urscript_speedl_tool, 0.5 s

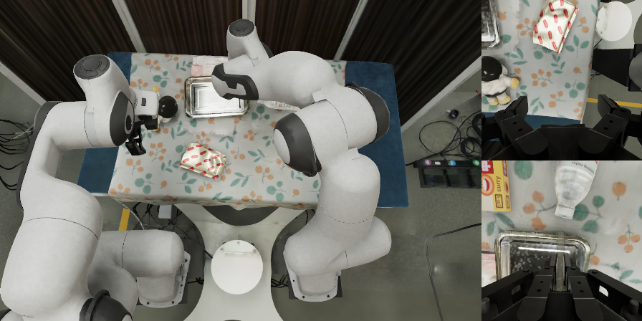R -8 1066 619, 0 100 1, 12 1 -99, 8. L -293 878 361, 1 100 -4, 6 -4 -100, 85. Camera 1171, -1 95 31, 100 2 0

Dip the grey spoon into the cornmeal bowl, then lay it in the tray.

speedl(in_tool([-0.113, -0.059, 0.057, 0.00, 0.00, 0.00]), a=5) # right
rq_move(255) # right
speedl(in_tool([0.000, 0.000, 0.000, 0.00, 0.00, 0.00]), a=5) # left
rq_move(0) # left
